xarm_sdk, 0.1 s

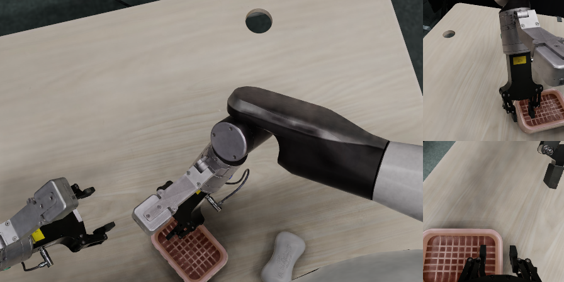R 271 103 40, -30 57 -77, 88 47 1, 33. L 305 202 123, 22 -67 -71, -95 -31 0, 55. Camera 155 54 1092, 22 -5 -98, -24 -97 0
right.set_servo_cartesian([271.1, 103.4, 39.9, 179.6, -39.8, 118.2])
right.set_gripper_position(405)
left.set_servo_cartesian([305.2, 201.9, 123.4, -180.0, -44.9, -72.1])
left.set_gripper_position(677)

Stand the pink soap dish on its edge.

right.set_servo_cartesian([270.4, 103.9, 33.8, 179.6, -39.9, 118.2])
right.set_gripper_position(398)
left.set_servo_cartesian([305.1, 202.0, 123.3, -179.9, -44.9, -72.2])
left.set_gripper_position(679)
